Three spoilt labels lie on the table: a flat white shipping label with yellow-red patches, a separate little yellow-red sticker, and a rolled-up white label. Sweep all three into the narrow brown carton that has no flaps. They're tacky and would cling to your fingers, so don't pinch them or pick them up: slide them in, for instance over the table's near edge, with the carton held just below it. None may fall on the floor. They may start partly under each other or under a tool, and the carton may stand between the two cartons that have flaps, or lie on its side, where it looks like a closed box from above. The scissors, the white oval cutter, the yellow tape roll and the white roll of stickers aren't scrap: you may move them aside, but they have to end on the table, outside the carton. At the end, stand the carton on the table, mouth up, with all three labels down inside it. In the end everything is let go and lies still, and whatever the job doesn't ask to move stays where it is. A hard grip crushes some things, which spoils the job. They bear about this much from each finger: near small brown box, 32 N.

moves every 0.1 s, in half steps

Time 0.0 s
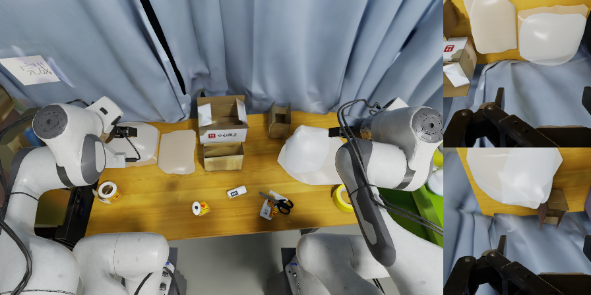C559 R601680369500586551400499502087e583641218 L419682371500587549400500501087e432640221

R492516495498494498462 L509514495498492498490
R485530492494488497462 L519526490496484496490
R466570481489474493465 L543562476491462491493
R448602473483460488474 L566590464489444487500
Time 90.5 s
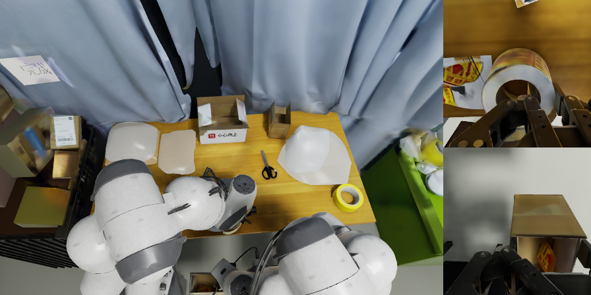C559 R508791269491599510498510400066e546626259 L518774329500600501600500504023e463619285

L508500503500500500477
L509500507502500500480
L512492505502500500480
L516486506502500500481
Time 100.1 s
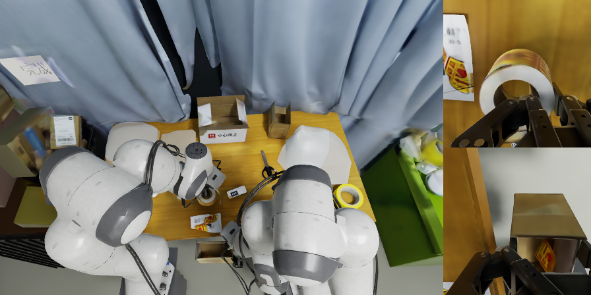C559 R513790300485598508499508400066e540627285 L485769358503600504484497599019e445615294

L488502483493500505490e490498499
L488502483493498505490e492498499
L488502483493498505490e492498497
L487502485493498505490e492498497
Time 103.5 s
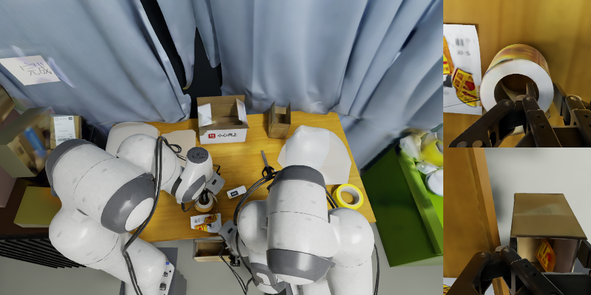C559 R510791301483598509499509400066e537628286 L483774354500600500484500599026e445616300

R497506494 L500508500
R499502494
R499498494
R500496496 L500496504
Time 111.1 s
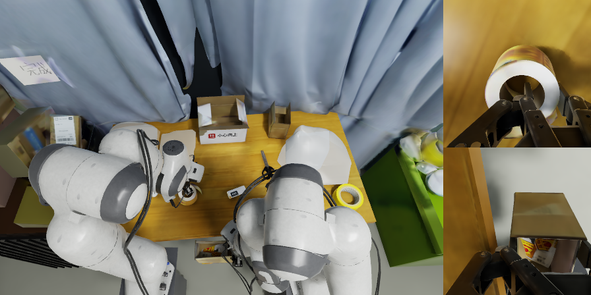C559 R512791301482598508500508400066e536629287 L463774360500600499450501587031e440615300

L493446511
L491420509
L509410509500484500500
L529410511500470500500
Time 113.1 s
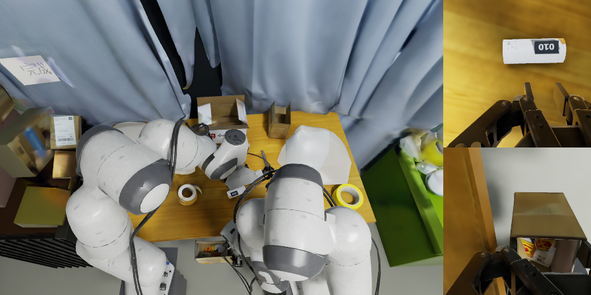C559 R512791301482598508500508400066e536629287 L513767366501600500406500466031e452621310

L502512520
L504506520
L504504520
L502504518
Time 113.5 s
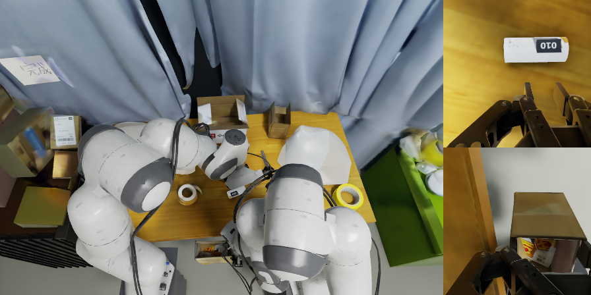C559 R512791301482598508500508400066e536629287 L514768367501600500406501465031e452621312

L500506516
L501506510
L501506506
L502504502
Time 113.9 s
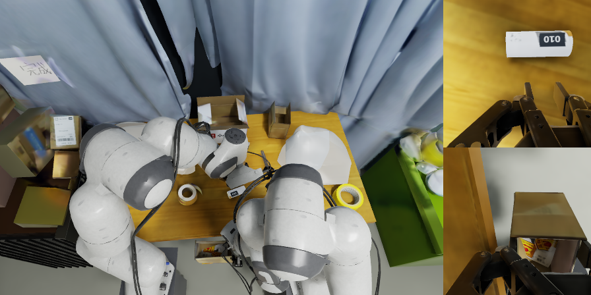C559 R512791301482598508500508400066e536629287 L514769369500600501406501465031e453622313

hold
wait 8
R500500502 L501504494498502502500
R498500504500498500500 L501512490498504502500
R497502508500496502500 L501532490498506502500
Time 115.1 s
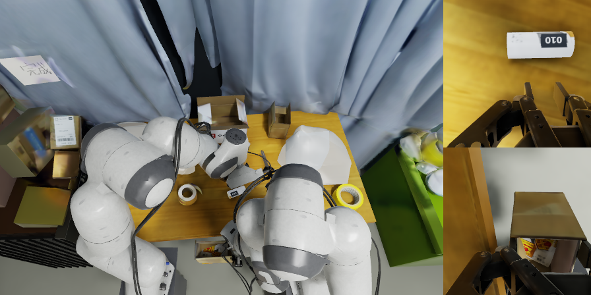C559 R512791301482598508500508400066e536629287 L514769369500600501406500466031e453622314

R497502512500494502500 L501552490
R499504512500494502500 L506560484498516502500
R499502514500494502500 L512558479498528500500
R499502512500494502500 L519542466498548500500
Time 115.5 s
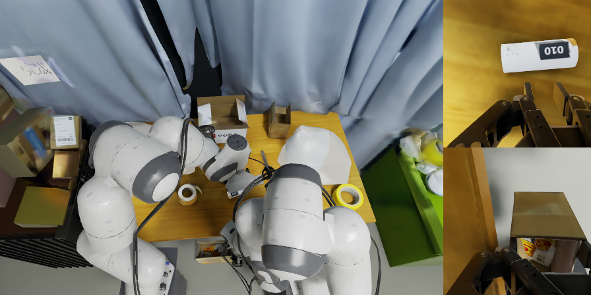C559 R512792301482598508502509400066e536630288 L515776366499600501403499474031e456625317

R499500510 L524524456498566500500
R499500510 L521512446498576500500
R499498510 L518504437498580500500
R499498510 L509502433498578498500
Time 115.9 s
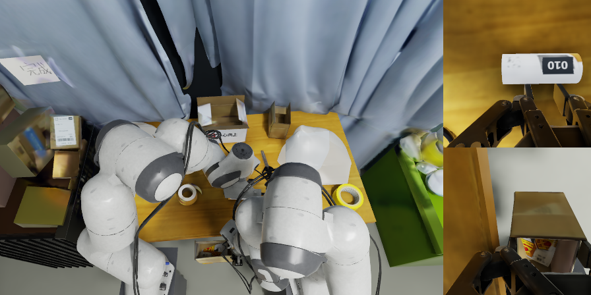C559 R512792302482598508503508400066e536630289 L519779359499600500400499508031e457626318

R499498508 L499500432498574498500
L489496433492570497500
L478490434486568497500
L470484437477562494500
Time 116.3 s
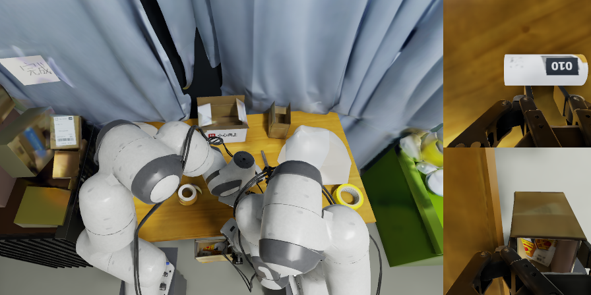C559 R511792303481598508504508400066e536630290 L520780349500600496409502541031e456625318

L462482436469558491500
L456482439467550493500
L454484441466544495500
L461486452474534499500
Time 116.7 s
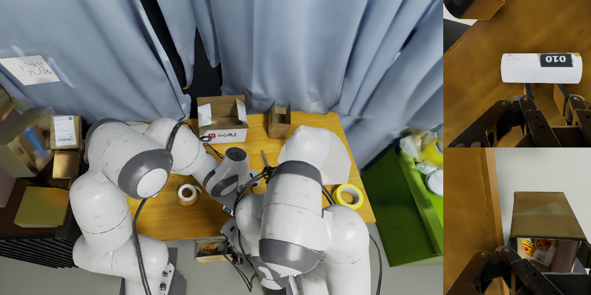C559 R511792303481598508504508400066e536630290 L515779342502598481421513560031e451624319

L470488459480526502500
L481488470488518501500
L490490477492512501500
L492490481494508499500
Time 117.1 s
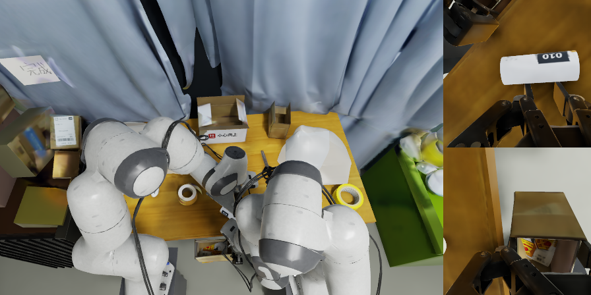C559 R511792303481598508504508400066e536630290 L513779339500597477425515564031e449624319

L491490485494506501500
L491490487494506501500
L491490487494506499500
L493490491
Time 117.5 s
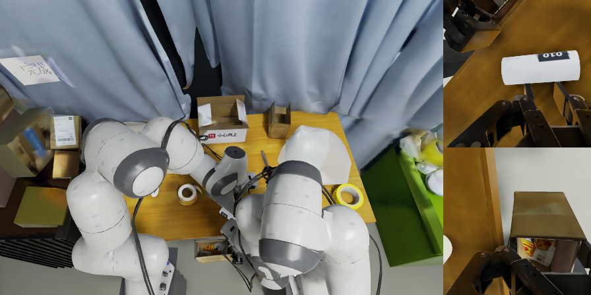C559 R511792303481598508504508400066e536630290 L513778337499597474426517565031e449624319

L494492495
L494494499
L496496500
hold
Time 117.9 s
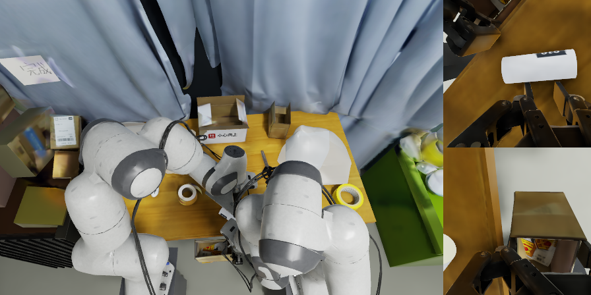C559 R511792303481598508504508400066e536630290 L512777337499596474427517566031e448623318

hold
hold
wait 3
L498502498500504500500
L493502493500508502500
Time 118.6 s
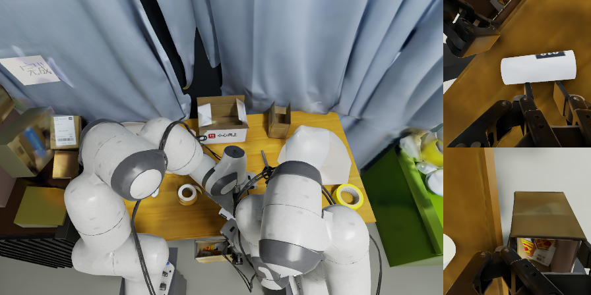C559 R511792303481598507504508400066e536630290 L512777337499597474427517566031e448623318

L481504486502516500500
L470504479502524500500
L459502472504518498500
L447504469504510498500
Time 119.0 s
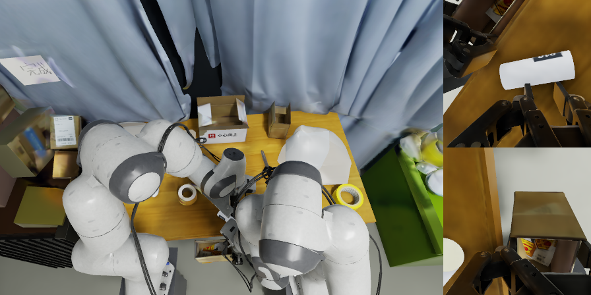C559 R511792303481598507504508400066e536630290 L510777335497596474433518572031e448622316

L439502466504488500500
L439502466504470502500
L436502458495452510500
L436502452486440515500
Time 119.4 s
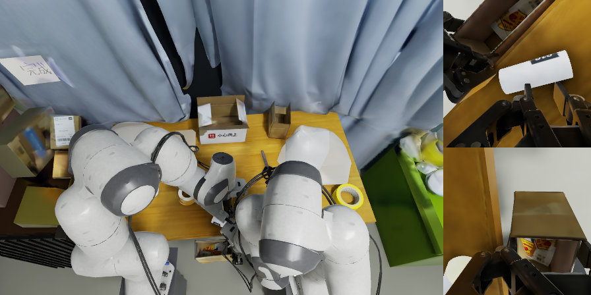C559 R511792303481598507504508400066e536630290 L502777329500596471422518560031e447619309

L441502444478432518500
L448500437472428519500
L457502425466438519500
L464500418464448519500
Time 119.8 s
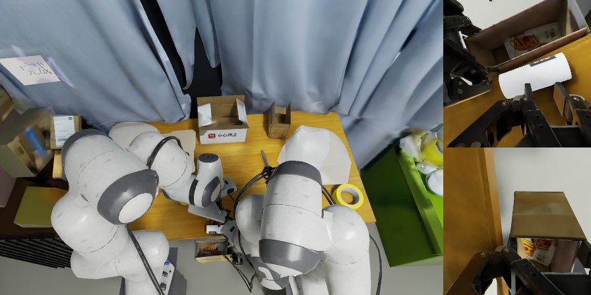C559 R511792303481598507504508400066e536630290 L495777321505591459406519529030e446618305

L475500423473462513500
L481502426479472510500
L485502444487484509500
L488502457491492507500
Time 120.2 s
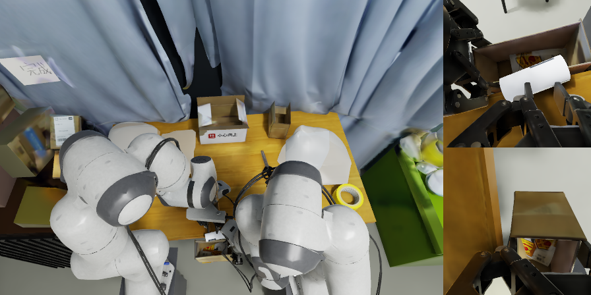C559 R511792303481598508504508400066e536630290 L493776314509587452403518514030e446617304

L491504469495498508500
L494502479497498506500
L496502483
L495502485
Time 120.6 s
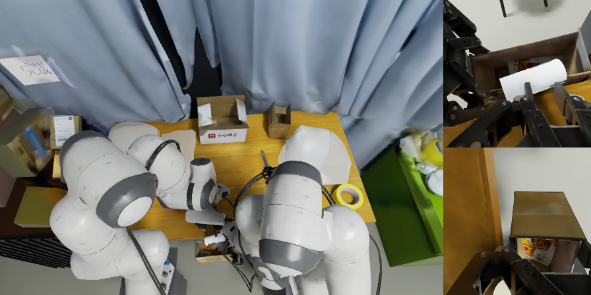C559 R511792303481598508504508400066e536630290 L492777311508586450402517513030e446617304

L499500492
L506498503
L509498507
L507498507
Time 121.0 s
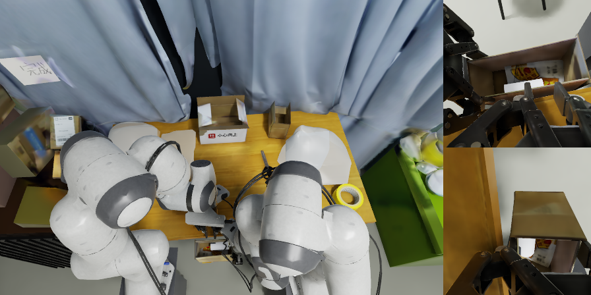C559 R511792303481598508504508400066e536630289 L491777310507586450402516512030e446617304

L507498507
L507498507
L503498506
L502500504
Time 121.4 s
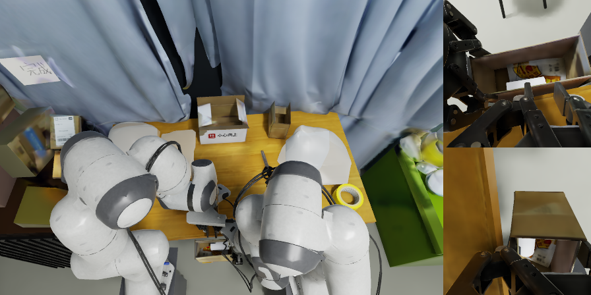C559 R511792303481598508504508400066e536630289 L492777311508587451402516513030e446617304

hold
hold
hold
L491488511
L484476521
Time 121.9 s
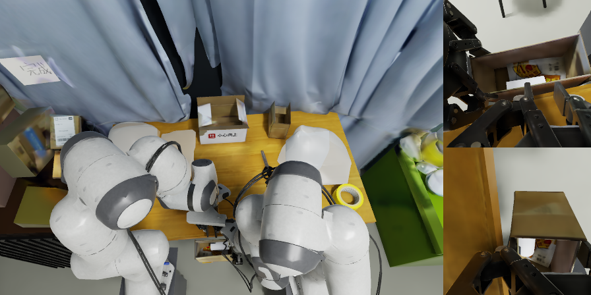C559 R511792303481598508504508400066e536630289 L492777311507587451402516513030e446617303

L465444549
L448414575
R499498494 L428398601506502499500
R497496490498498498500 L412392614514504497500
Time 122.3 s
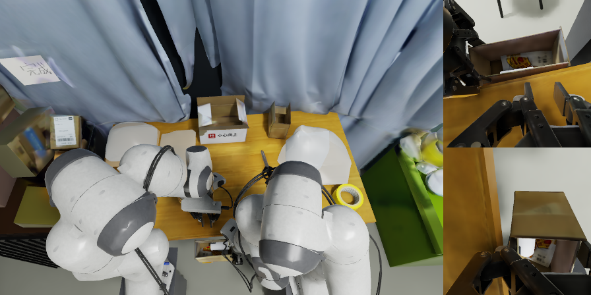C559 R511792302481598508504508400066e536630289 L486766321507587451402514511030e447615289

R496492480496498496500 L392404618526508501540
R495486471495496493500 L380420617534510501540
R493476465495496491500 L372432614540512502540
R492466463495494491500 L367442610542514502540
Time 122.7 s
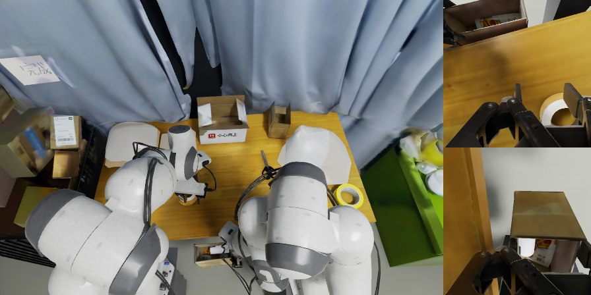C559 R511791299483598505506507400066e539627287 L471754341504594467402510516057e450615272

R489432473495496489500 L363448605544514502535
R494440483497498492500 L397468570532510501526
R497450492 L434486536518508500517
R506468501 L465502511508506501508
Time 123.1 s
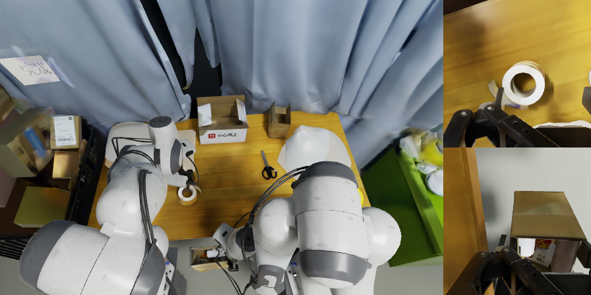C559 R507784295485599504506505400066e550621284 L458747351502598481402506520088e451617264

R516488506 L480510502504506500500
R517498510 L482514500
R515502510 L484514498
R509502509 L486512499
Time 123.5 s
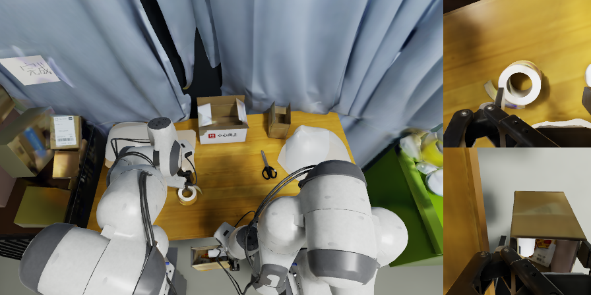C559 R509783296487599504507505400066e553619284 L457748351501598482403505522087e452617263

R506500505 L490508499
L496504502
hold
L504500502
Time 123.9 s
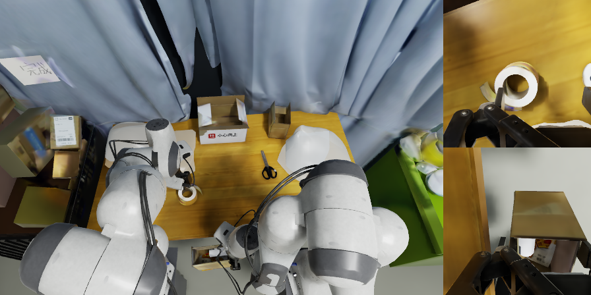C559 R509783296487599504508505400066e554619284 L455748351501598483403505523087e452617263

L504500502
L506500503
L506500503
L506500501
L506500501
L504500500
L504500502
R500496500500500498500 L499498508
R498492498500500496500 L493496513504500498500
R490476497501500490500 L477490528508502499500
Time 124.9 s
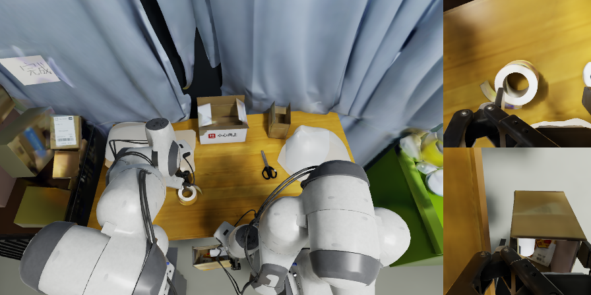C559 R511783296489599504508505400066e555619283 L455748353501599484403505523087e452617264

R478466494497500488500 L464484539514502499500
R473462491501500490500e556480483 L467486531510502499500
R465432489501500494500e618476584 L458482534512504501500
R465406493501502494500e673482638 L452478539516504504500
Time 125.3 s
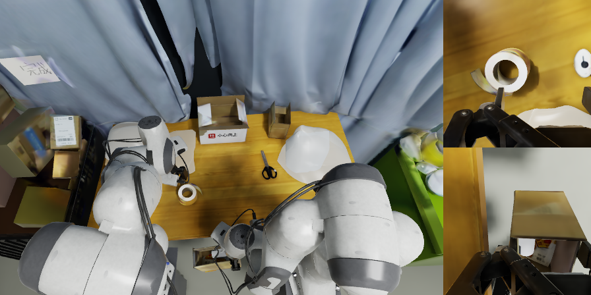C559 R510780294495600502510503401066e562616283 L451747358503599490403505524087e452617264

R472372501502504496500e732496675 L447476545518506504500
R476340516506508499500e781516692 L446476543518504504500
R477314528508510505500e809542689 L455478532514504505500
R474296538509512511500e813568669 L464482523510504505500
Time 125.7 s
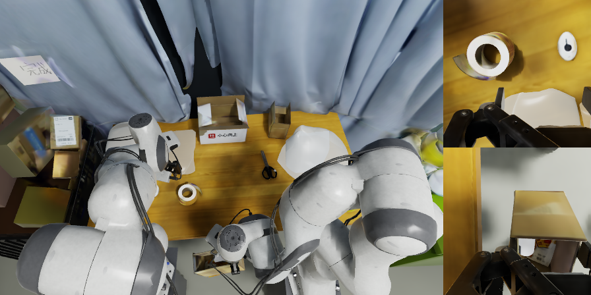C559 R512768292505600503513502401066e583616297 L445745365503600497403503525087e451617265

R466292541506512517500e786588637 L475486510506504505500
R454296534502510524500 L483490504504504504500
R458336558499506530500 L486492499
R481390589500502524500 L488492499
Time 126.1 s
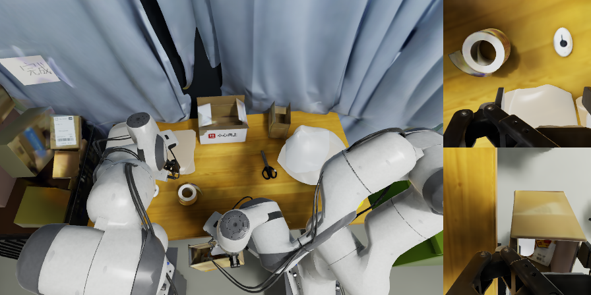C559 R510746294501600502512502401066e613625312 L444744366503600499403503526087e451617265

R500442625502498522500 L488492497
R508474647502494518500 L488492497e514506485
R513494654502492518500 L490492497e514506485
R515502652502490520500 L492494495
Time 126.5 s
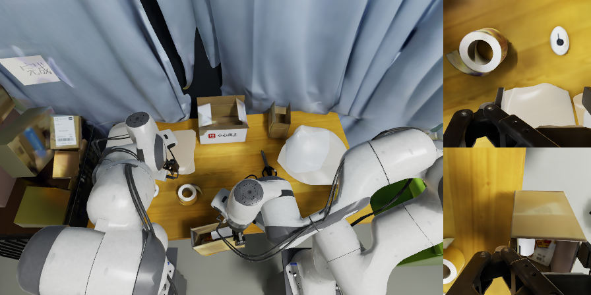C559 R513741311493600498517499401066e630635313 L443743366502600500404502527087e452617264

R513506650504490522500 L497498494
R509506650504490524500 L499502490
R507506651503490526500 L501504490
R509506656503490526500 L501502492
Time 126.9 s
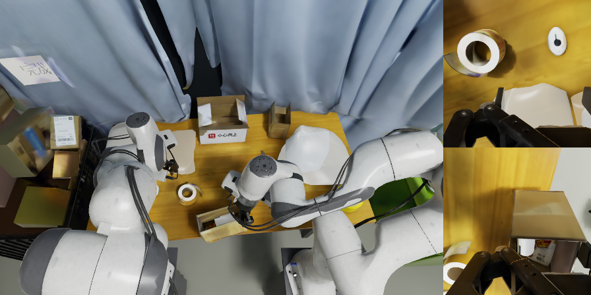C559 R517745326484598492525496403066e638641312 L442743366501600500404500527087e453617264

R506512641506494525500 L502502496
R504520625508498521500 L502500498
R499530596510502517500
R496536578511504515500
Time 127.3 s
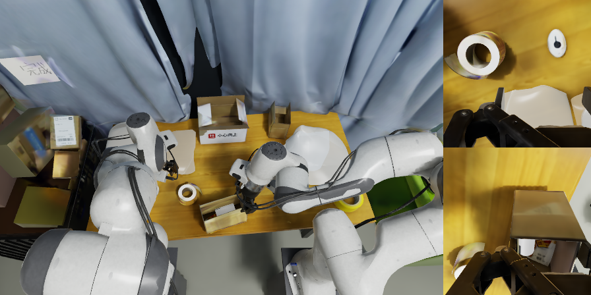C559 R519750336476596489529496404066e641645313 L442743365500600499404500527087e453618263

R494538566511504511500
R492538558511504507500
R493530556514504505500
R494524558514506501500
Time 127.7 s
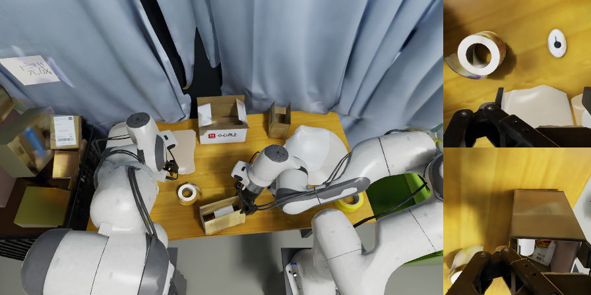C559 R518756336472595486530495405066e640646316 L442743365500600499404501527087e453618263

R498514562516506502500
R498508564516508502500
R504504567516508500500
R506504567516510500500 Le510502499
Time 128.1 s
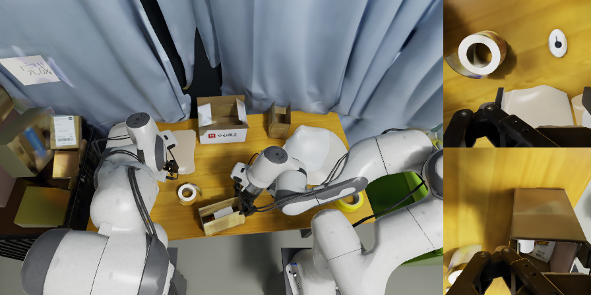C559 R517757335471595486531496405067e639646318 L443743365501600500404501527087e453618263

R506504567516510498500 Le510502499
R506504567514510497500
R508504565514510497500e478476498
R508504565514510497500
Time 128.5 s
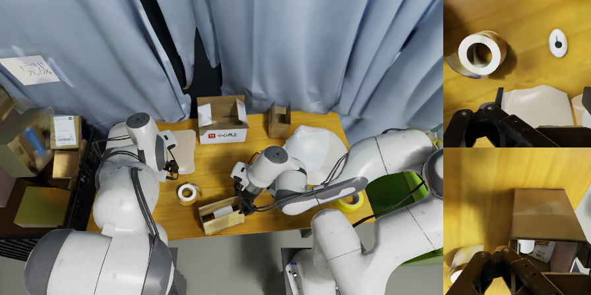C559 R517757337471595488531497405067e638645318 L443743365501600500404501527087e454618263

R506504559514508497500
R506502543510506497500
R502500522506504499500
R501500508
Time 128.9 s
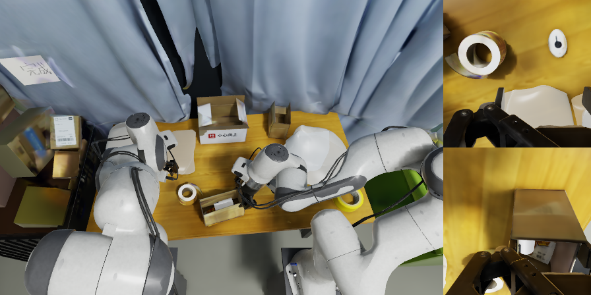C559 R518758343471595493527502404067e636643317 L443743365501600500404501527087e454618263

hold
hold
hold
hold
R502500500500500498521
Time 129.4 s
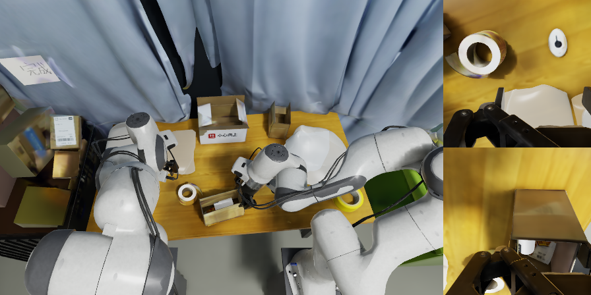C559 R518758343471595494527502404067e636643317 L443743365501600500404501527087e454618263

R502500500500498498521
R502500500500498498519
R498498496500500500510
R497496492
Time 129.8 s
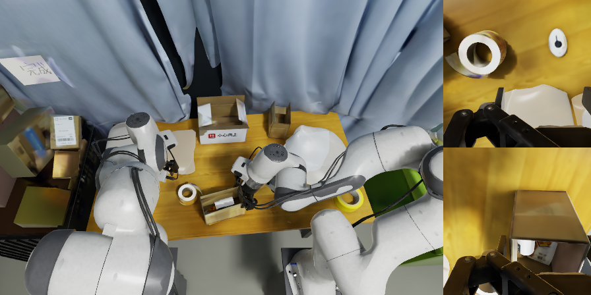C559 R518758345472596495527503404087e635642317 L443743365501600500404501527087e454618263

R495496491
R497496492
R497496492
R497496492
R497496492
R497496492
R499496494
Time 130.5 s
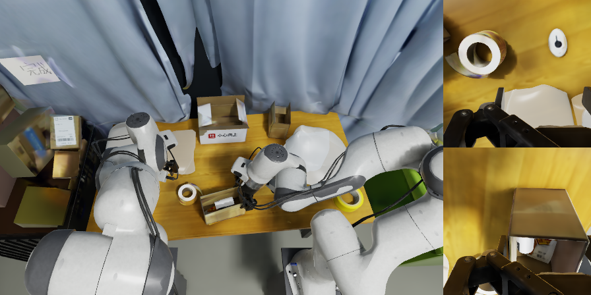C559 R518758344472596495527502404087e635642317 L443743365501600500404501527087e454618263

R500498496
hold
R504488500
R504478500500500496500
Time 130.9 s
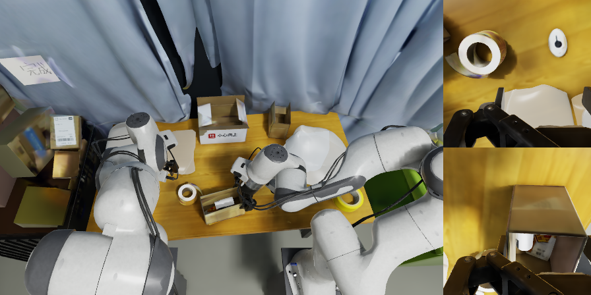C559 R517757344471596495527503404087e636642317 L443743365501600500404501527087e454618263

R506448501501500492500
R508424499499500488500
R518396524500502478500
R525376551503502472500
